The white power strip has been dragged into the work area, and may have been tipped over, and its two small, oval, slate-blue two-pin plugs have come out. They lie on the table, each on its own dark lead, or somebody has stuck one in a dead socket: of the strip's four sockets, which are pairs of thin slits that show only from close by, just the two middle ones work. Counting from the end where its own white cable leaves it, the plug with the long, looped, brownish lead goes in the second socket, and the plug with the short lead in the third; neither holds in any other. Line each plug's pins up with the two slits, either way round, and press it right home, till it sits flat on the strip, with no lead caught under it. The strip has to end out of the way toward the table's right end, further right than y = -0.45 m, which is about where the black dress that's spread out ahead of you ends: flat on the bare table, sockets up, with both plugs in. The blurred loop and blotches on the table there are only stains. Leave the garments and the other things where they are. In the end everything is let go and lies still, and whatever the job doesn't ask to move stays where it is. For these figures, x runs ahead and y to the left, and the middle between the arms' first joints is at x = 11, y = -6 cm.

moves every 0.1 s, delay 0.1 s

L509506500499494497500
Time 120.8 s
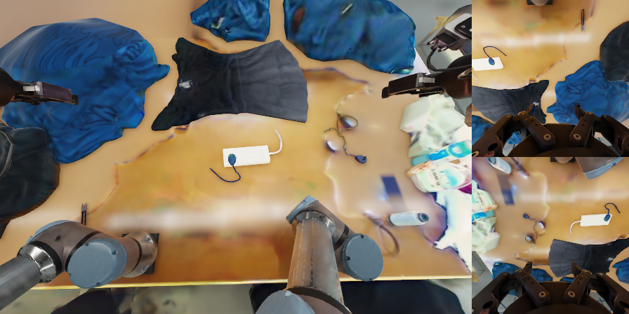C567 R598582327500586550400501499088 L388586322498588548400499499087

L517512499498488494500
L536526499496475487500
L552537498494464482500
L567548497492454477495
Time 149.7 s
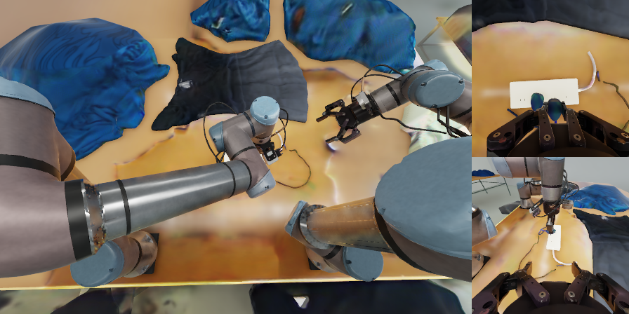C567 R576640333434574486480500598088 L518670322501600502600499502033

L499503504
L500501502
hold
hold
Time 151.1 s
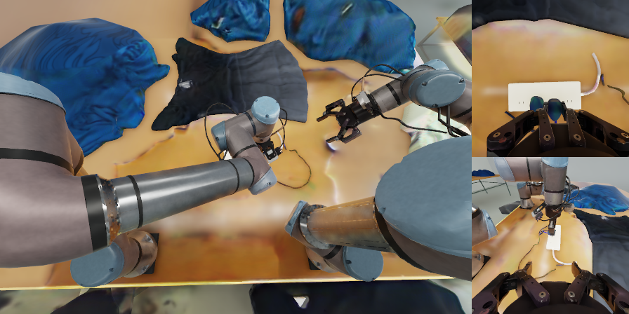C567 R576640333434574486480500598088 L518672324500600502600500504033

L499509500
L499508500
L499508500
L499508499
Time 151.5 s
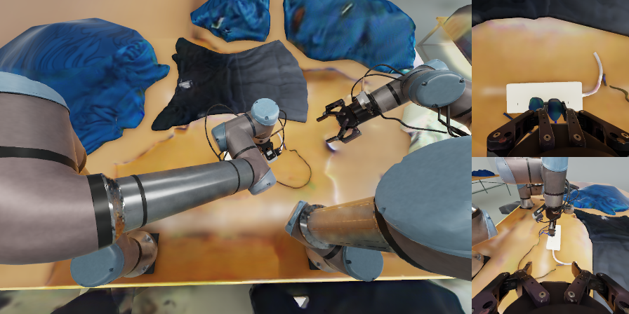C567 R576640333434574486480500598088 L518674324500600502600500504033

L499507499
L499506499
L499505499
L499505499
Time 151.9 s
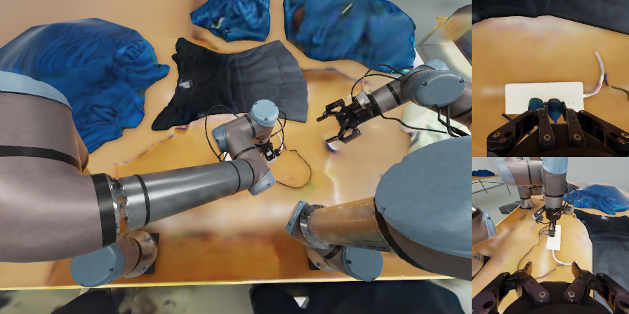C567 R576640333434574486480500598088 L518675324500600502600500504033

L499505499
L499505499
L499505499
L499505499
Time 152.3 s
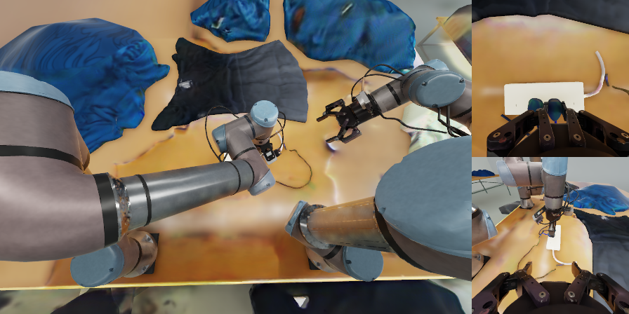C567 R576640333434574486480500598088 L518676324500600502600500504033

L499505499
L499505499
L498505499
L498506499
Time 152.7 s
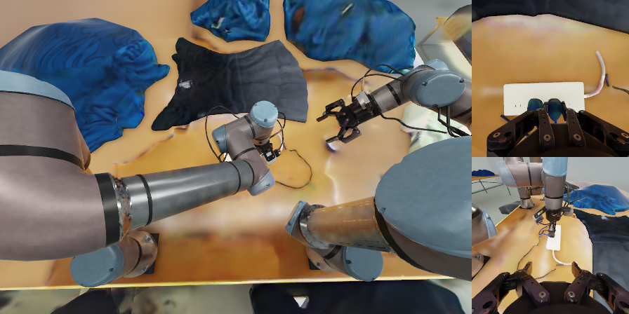C567 R576640333434574486480500598088 L518677324500600502600500504033

L498506499
L498506499
L499505499
L499505499
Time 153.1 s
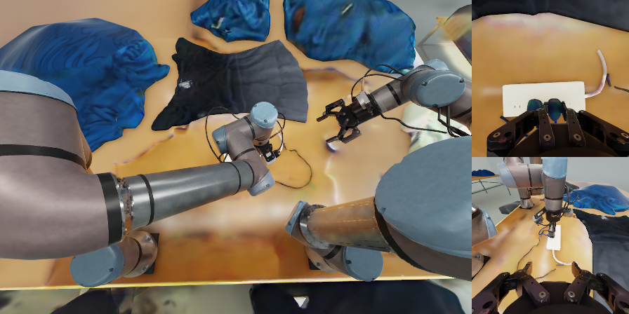C567 R576640333434574486480500598088 L518677324500600502600500504033

L499506499
L499506499
L500500500
hold
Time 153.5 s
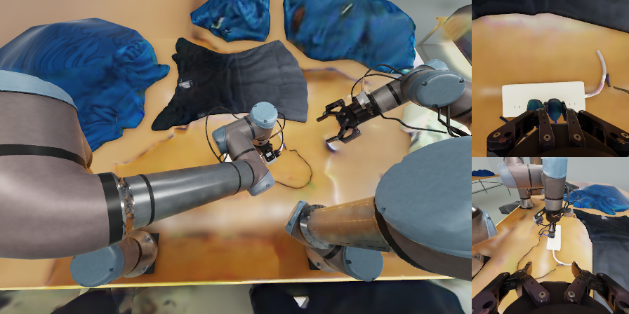C567 R576640333434574486480500598088 L518678324501600502600499504033

hold
hold
hold
L500499500
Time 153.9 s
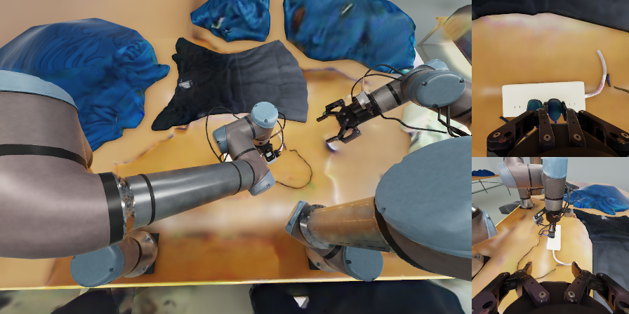C567 R576640333434574486480500598088 L518678324500600502600500504033

L500498500500500499490
hold
hold
hold
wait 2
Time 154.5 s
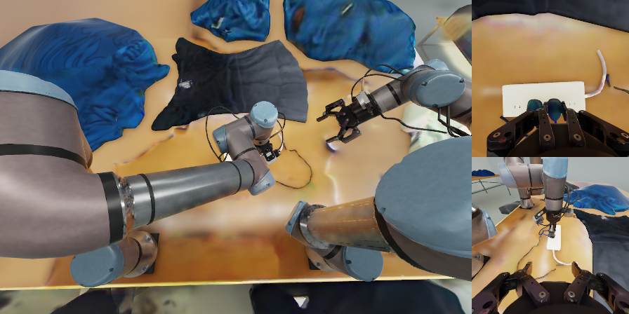C567 R576640333434574486480500598088 L518677324500600502600499504033

hold
hold
hold
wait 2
L500501500500500500514
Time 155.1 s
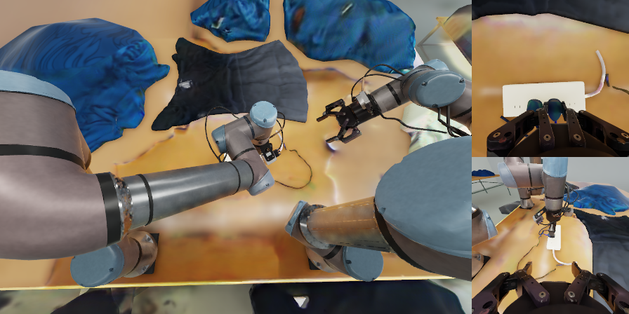C567 R576640333434574486480500598088 L518677324501600502600499504033

L500502500500500500506
L500502500500500500506
L500502500500500500506
L500490500500500500506
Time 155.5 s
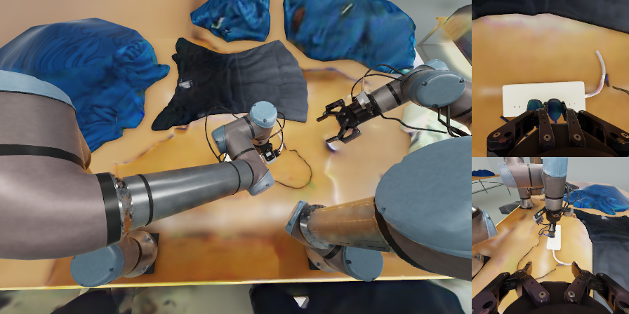C567 R576640333434574486480500598088 L518677324501600502600499504044

L500479500500500501495
L494455499
L490433500
L465429499
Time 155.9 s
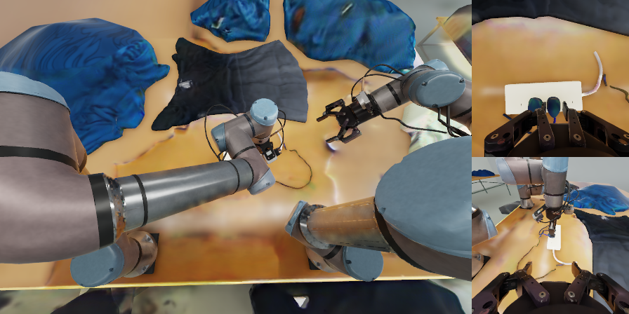C567 R576640333434574486480500598088 L518673324501600502600499504039

L442431498
R490505499501501496500 L421439497
R481510498501501492500 L407448495
R461522497502502484500 L399453495
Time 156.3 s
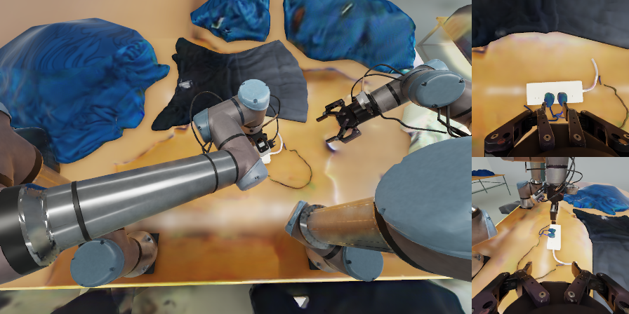C567 R575640333436575487480500598088 L503654323501600502600499504039

R444532495503503477500 L396456495
R428541494503504471500 L395457494
R417546493504504467500 L395458494
R411549493505505465500 L403462494
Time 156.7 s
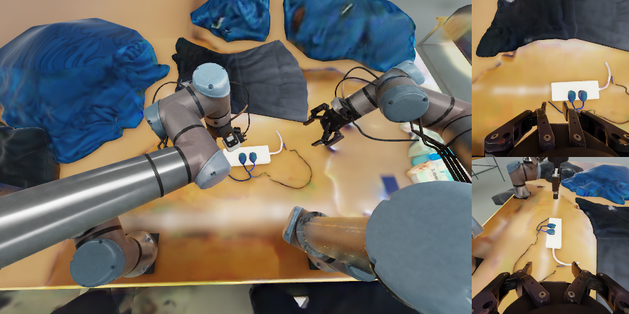C567 R561648331452587489482503598088 L479643322501600502600499504039

R407551493506505464500 L411466494
R412551493507505466500 L429473495
R418551493507505468500 L444479496
R435551494506504474500 L463486497
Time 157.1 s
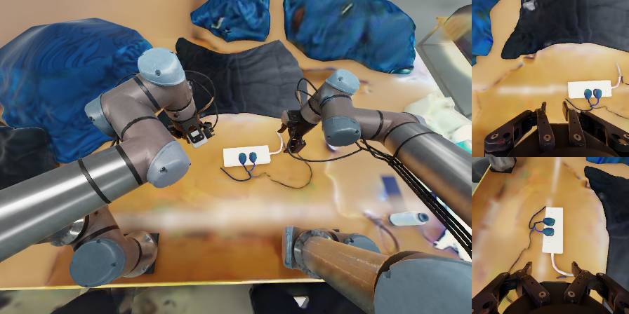C567 R540661330480598494487503599088 L458635321501600502600499504039

R450551495505504478500 L478492498
R466546497504503484500 L488496499
R478541498503502488500 L494498499
R487529498502501493500 L497499499
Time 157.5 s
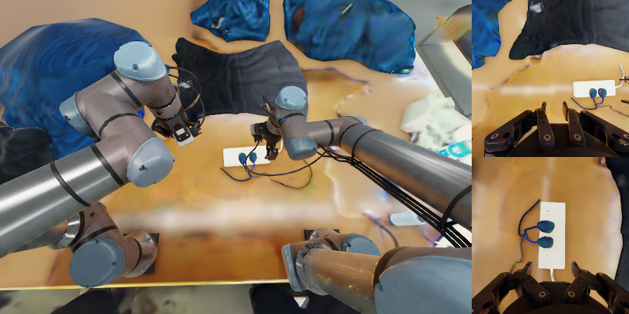C567 R528672328497600499490501599088 L453633320501600502600499504039

R493519499501501496500
R496511499
R498506499
R499503499
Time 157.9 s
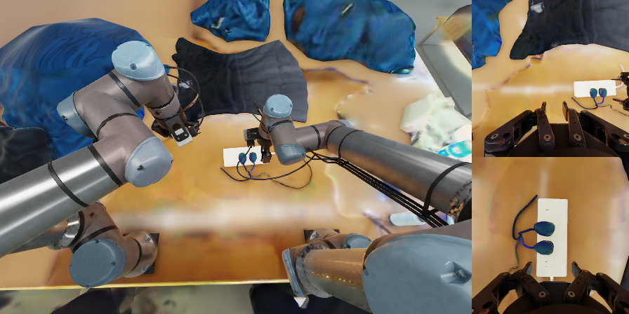C567 R527677328500600500490500600088 L453633320501600502600499504039

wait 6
R500501501
hold
R500503501
R500503501
R499504501
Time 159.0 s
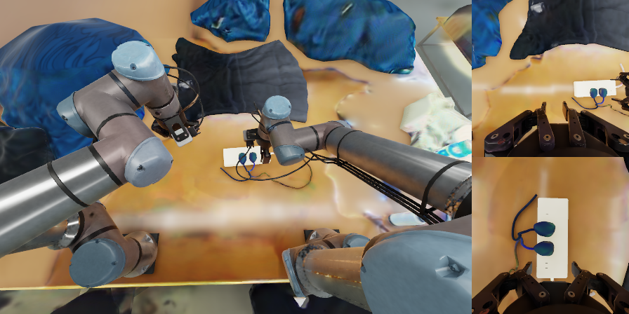C567 R526677328500600500491500600088 L453633320501600502600499504039

R499504500
R499504500
R499503500
R499503500
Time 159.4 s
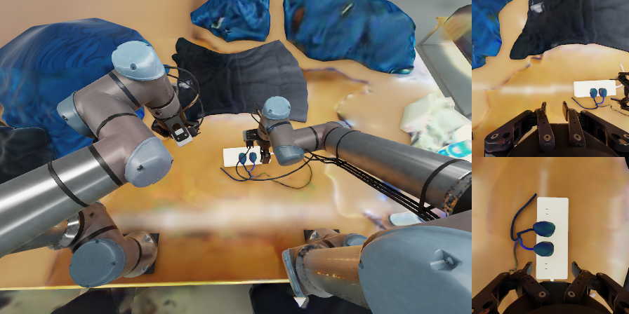C567 R526678328500600500491500600088 L453633320501600502600499504039

R499503500
R499503501
R499504501
R499504501
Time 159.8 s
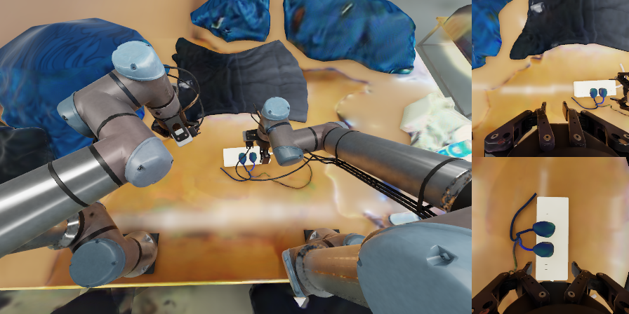C567 R526679328500600500491500600088 L453633320501600502600499504039

R499504500
R499504500
R499503500
R499503500
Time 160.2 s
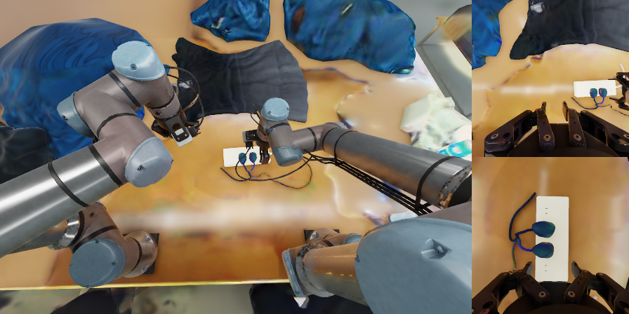C567 R526680328500600500491500600088 L453633320501600502600499504039

R500503500
R500504500
R500504500
R500504501
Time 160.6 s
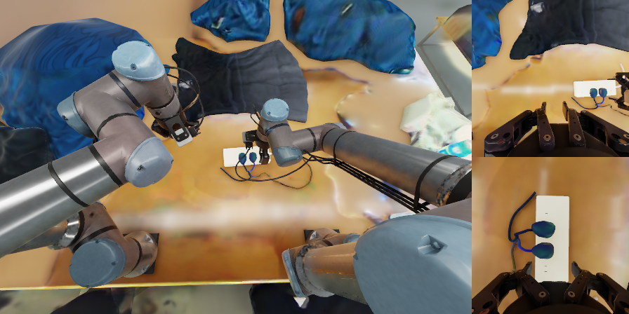C567 R526681328500600500491500600088 L453633320501600502600499504039

R499503501
R500503501
R500503500
R500504500
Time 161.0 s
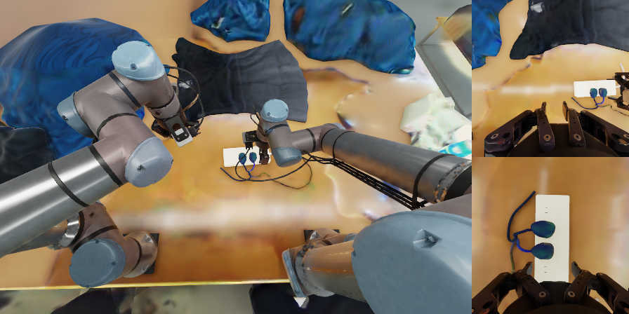C567 R526682328500600500491500600088 L453633320501600502600499504039

R500504500
R500504500
R500504500
R500504500
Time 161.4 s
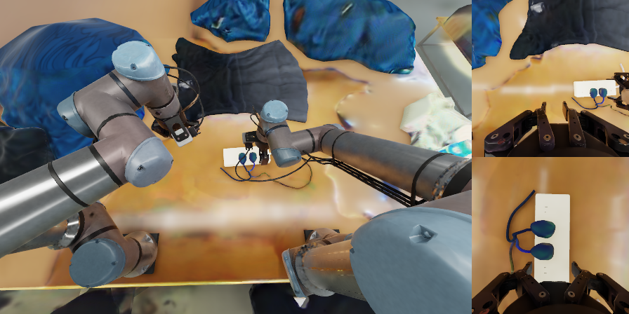C567 R526683328500600500491500600088 L453633320501600502600499504039

R500504500
R500504500
R500504500
R500504500
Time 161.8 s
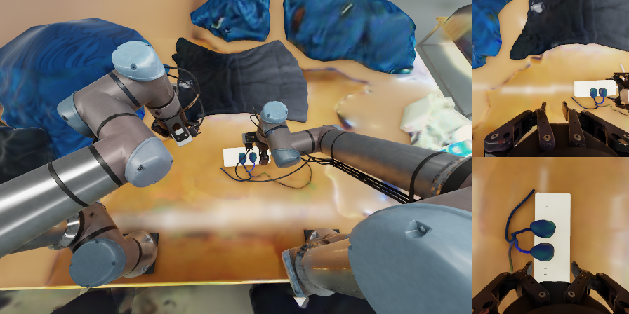C567 R526684328500600500491500600088 L453633320500600502600499504039

R500504500
R500504500
R500504500
R500504500
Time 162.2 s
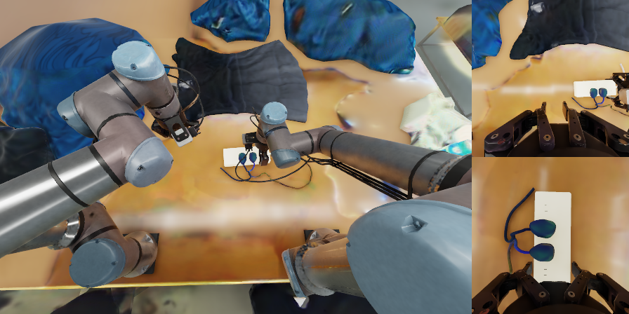C567 R526685328500600500491500600088 L453633320500600502600499504039

R500504501
R500504501
R500503501
R500503500
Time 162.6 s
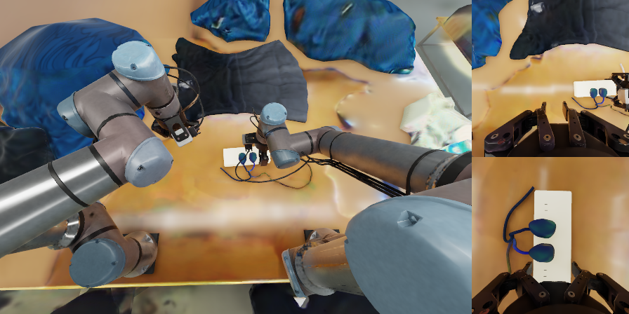C567 R526685328500600500491500600088 L453633320500600502600499504039

R500503500
R500504500
R500504500
R500504500
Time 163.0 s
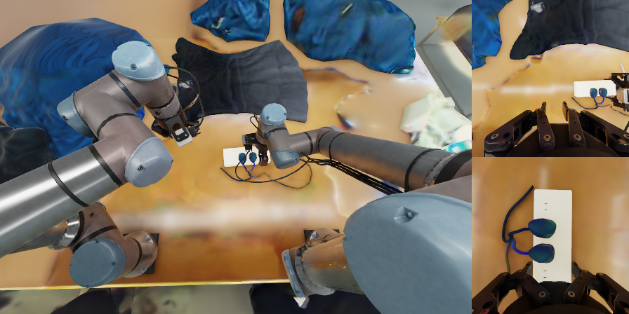C567 R526686328500600500491500600088 L453633320500600502600499504039

R500504500
R500504500
R500504500
R500504500
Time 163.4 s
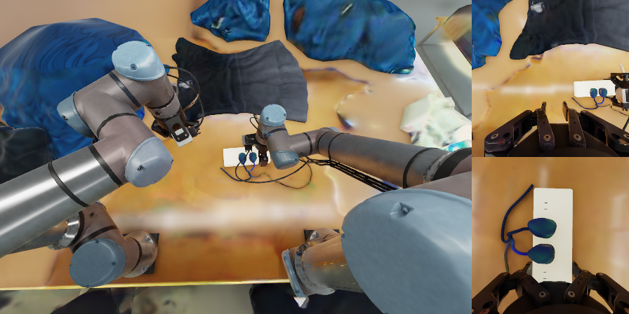C567 R526687328500600500491500600088 L453633320500600502600499504039

R500504500
R500504500
R500504500
R500505501
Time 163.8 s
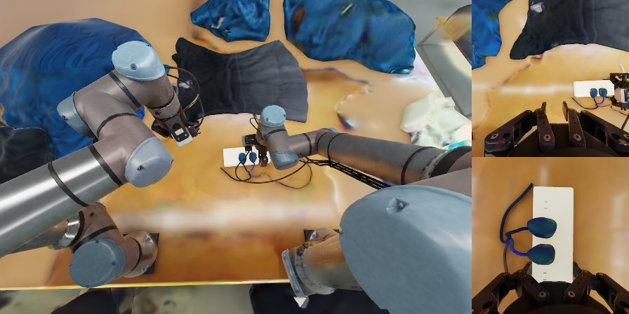C567 R526688328500600500491500600088 L453633320500600502600499504039

R500504501
R500504501
R500504500
R500504500
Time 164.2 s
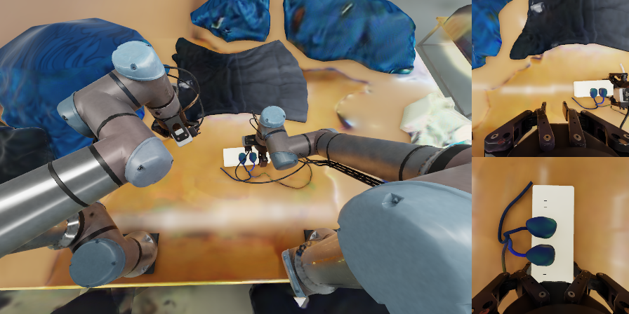C567 R526689328500600500491500600088 L453633320500600502600499504039

R500504500
R500503500
hold
hold
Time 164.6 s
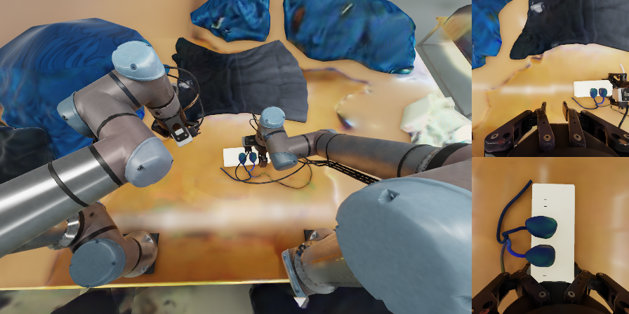C567 R526690328500600500491500600088 L453633320500600502600499504039

hold
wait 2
R500500500500499500460
R500499500500499500460
R500499500500499500460
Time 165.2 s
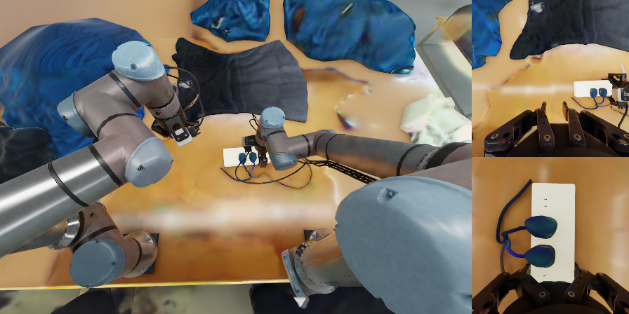C567 R526690328500600500490500600088 L453633320500600502600499504039

hold
R500500500500500500460
R500500500500500500460
R500500500500500500460
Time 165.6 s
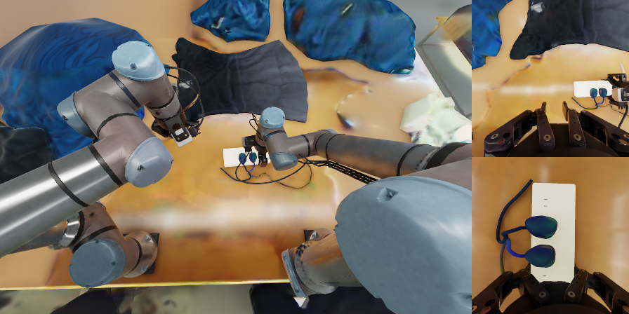C567 R526690328500600500490500599081 L453633320500600502600499504039

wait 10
R500489500
R500478500
R501464501
R502454501
